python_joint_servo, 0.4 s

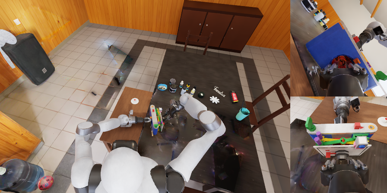R joints -126 -49 61 70 64 12 -67, 526 -245 65, -6 50 -86, 99 12 -1, 36. L joints -5 -67 73 -64 -119 14 43, 518 -183 59, 5 -100 -4, -50 -6 86, 25. Camera -119 -62 1162, 63 -1 -77, 1 -100 2
right.servo_j([-2.200, -0.860, 1.071, 1.218, 1.116, 0.208, -1.164])
right.gripper.move(0.036)
left.servo_j([-0.092, -1.166, 1.278, -1.119, -2.080, 0.246, 0.759])
left.gripper.move(0.025)

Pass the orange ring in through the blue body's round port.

right.servo_j([-2.200, -0.860, 1.071, 1.217, 1.115, 0.208, -1.165])
right.gripper.move(0.000)
left.servo_j([-0.096, -1.166, 1.281, -1.125, -2.046, 0.207, 0.755])
left.gripper.move(0.000)
